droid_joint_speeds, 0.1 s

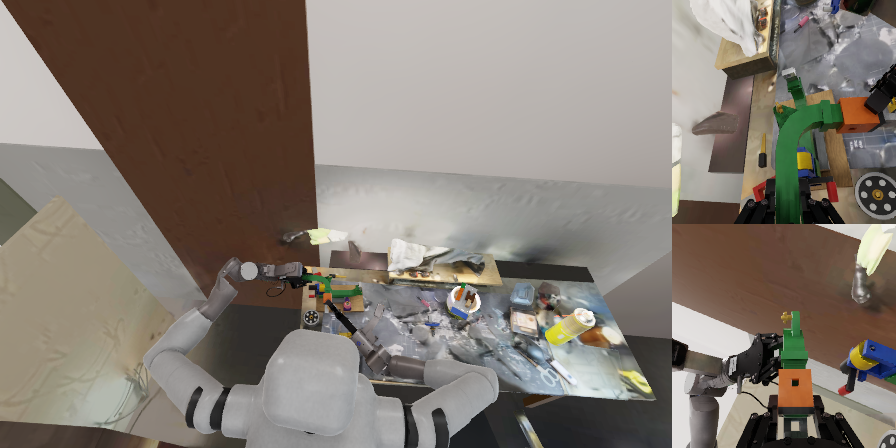R joints 44 51 -100 -107 126 -37 33, 393 2 166, 65 74 20, 38 -8 -92, 31. L joints -41 51 40 -102 -17 18 -57, 473 89 198, 28 -76 -59, -93 -6 -37, 20. Camera -102 -39 1193, 65 4 -76, 8 -100 2

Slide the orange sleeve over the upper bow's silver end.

[0.03, -0.01, 0.02, 0.03, 0.03, 0.04, -0.01, 0.60, 0.00, 0.00, 0.00, 0.00, 0.00, 0.00, 0.00, 0.90]
